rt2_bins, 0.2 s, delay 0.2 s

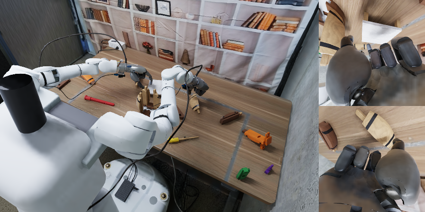R 702 -209 71, -5 6 -100, -54 84 8, 54, tips -67 -132 233, -65 -199 232, -28 -136 138, -7 -141 132, 7 -152 120. L 600 81 102, -11 -46 -88, 97 -25 1, 48, tips -69 138 222, -70 197 222, -32 148 126, -15 158 120, 5 162 111. Camera -231 -439 965, 60 31 -73, 46 -89 0

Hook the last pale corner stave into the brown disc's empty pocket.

0 128 130 115 130 129 126 101 128 128 128 128 128 128 128 128 128 128 128 128 128 128 128 128 128 128 128 128 128 122 128 128 128 128 128 128 128 128 128 128 128 128 128 128 128
